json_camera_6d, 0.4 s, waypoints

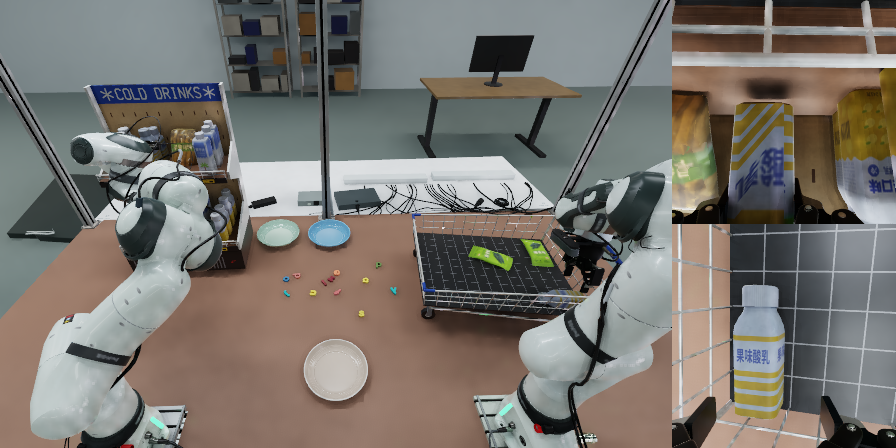R 782 197 1068, -1 90 44, 6 -44 90, 87. L -670 -282 1174, -5 -25 97, -100 3 -4, 46. Camera 996, 0 -79 -61
{"right": {"position": [0.782, 0.197, 1.068], "rotation": [-0.998, -0.034, 0.045, 0.056, -0.437, 0.898], "gripper": 0.087}, "left": {"position": [-0.670, -0.282, 1.174], "rotation": [0.014, 0.968, 0.251, -0.999, 0.026, -0.043], "gripper": 0.046}}

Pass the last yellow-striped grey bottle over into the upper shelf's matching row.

{"right": {"position": [0.781, 0.212, 1.074], "rotation": [-0.998, -0.032, 0.058, 0.066, -0.431, 0.900], "gripper": 0.086}, "left": {"position": [-0.671, -0.283, 1.176], "rotation": [0.022, 0.986, 0.168, -0.998, 0.031, -0.052], "gripper": 0.007}}
